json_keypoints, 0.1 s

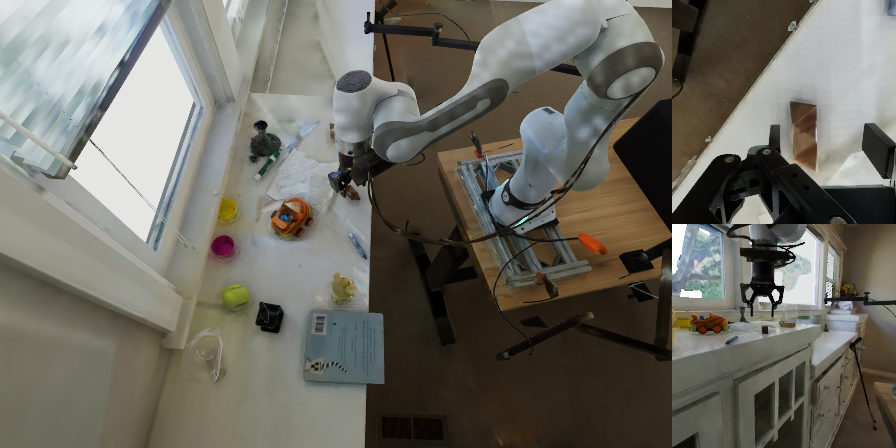R 543 -54 62, -1 10 -100, 92 39 3, 63. Camera 701 471 914, -9 -44 -89, -98 20 0
{"arm": {"points": [544.7, -65.3, 181.4, 505.4, -70.0, 60.8, 581.5, -37.6, 63.2]}}

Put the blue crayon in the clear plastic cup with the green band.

{"arm": {"points": [568.2, -54.1, 180.8, 517.8, -35.1, 65.9, 594.5, -5.8, 66.5]}}
